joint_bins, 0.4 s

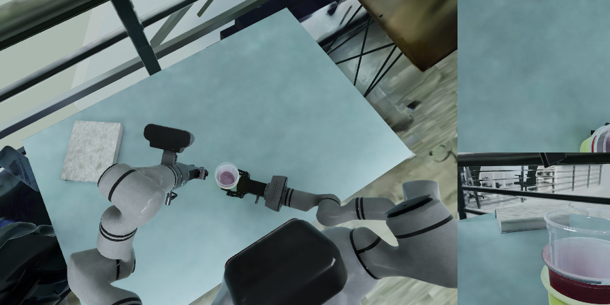R joints -9 96 -154 -92 -122 21 141, 281 -56 44, 71 60 -36, 65 -76 1, 56. L joints -65 -107 90 98 126 115 -200, 336 19 200, 16 -30 -94, -71 -69 10, 24. Camera 167 14 855, 24 -14 -96, -52 -86 0

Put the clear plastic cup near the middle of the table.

131 132 122 140 125 139 134 209 110 127 136 110 118 122 122 94
